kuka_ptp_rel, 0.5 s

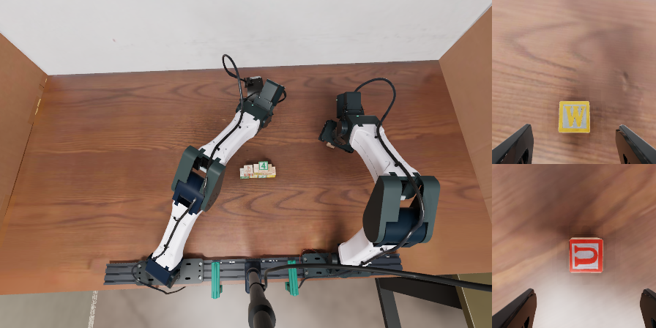R joints -2 104 71 -39 8 25, 394 -293 81, 30 -16 -94, -48 -88 0, 65. L joints -34 141 117 -31 -28 -33, 544 -23 84, 70 9 -71, 14 -99 1, 54. Camera 44 15 864, 33 -1 -94, -4 -100 -1

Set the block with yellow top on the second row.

R: PTP_REL {A1 -0.02, A2 0.02, A3 -0.07, A4 0.07, A5 0.11, A6 0.02}
R: GRIP(65.6)
L: PTP_REL {A1 1.12, A2 4.07, A3 0.06, A4 4.48, A5 0.67, A6 0.99}
L: GRIP(53.7)
